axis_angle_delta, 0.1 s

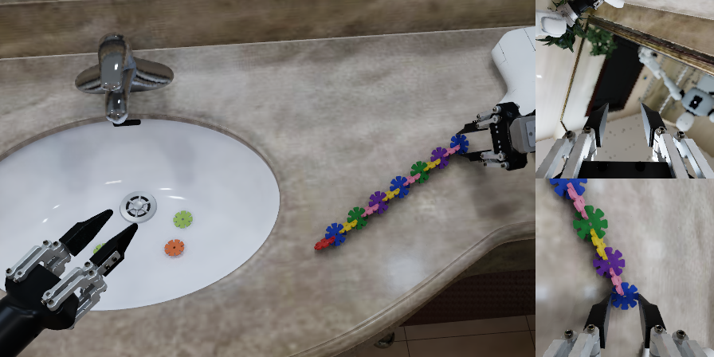R 696 -379 23, 47 34 -82, 85 8 52, 31. L 459 91 280, 72 -70 0, 64 66 -39, 44. Camera 82 -33 963, 52 -4 -85, -8 -100 0

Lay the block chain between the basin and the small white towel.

right position: 0.2 0.1 0.4; rotation: 0.59 -0.78 -0.22 0.4; gripper: 1.8
left position: 0.0 0.0 0.0; gripper: 4.4
